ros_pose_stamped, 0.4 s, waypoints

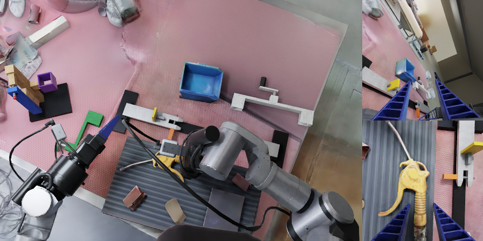R 355 39 99, 8 40 -91, 100 -7 5, 44. L 412 237 215, 91 -42 -6, -12 -40 91, 47. Camera 137 17 1105, 31 4 -95, 13 -99 0
right_pose: {position: {x: 0.3554, y: 0.0395, z: 0.0988}, orientation: {x: -0.713, y: -0.669, z: -0.169, w: 0.122}}
right_gripper: {position: 0.0441}
left_pose: {position: {x: 0.4123, y: 0.2373, z: 0.2150}, orientation: {x: 0.684, y: 0.252, z: 0.484, w: 0.484}}
left_gripper: {position: 0.0473}

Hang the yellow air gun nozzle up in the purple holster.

right_pose: {position: {x: 0.3542, y: 0.0402, z: 0.0805}, orientation: {x: -0.713, y: -0.669, z: -0.168, w: 0.123}}
right_gripper: {position: 0.0430}
left_pose: {position: {x: 0.4124, y: 0.2375, z: 0.2150}, orientation: {x: 0.685, y: 0.252, z: 0.484, w: 0.484}}
left_gripper: {position: 0.0471}
